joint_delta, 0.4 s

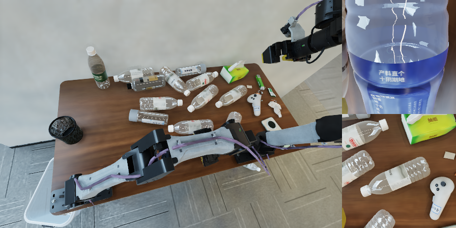R joints -13 77 98 -83 -7 -11, 276 -408 322, 48 1 -88, 0 -100 -1, 94. L joints -88 143 132 -82 -16 -3, 64 -103 67, 27 7 -96, -96 -8 -28, 85. Camera -69 145 687, 43 -23 -87, -24 -96 13

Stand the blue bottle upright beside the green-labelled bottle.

R500500500500500500501 L513537493505501501501
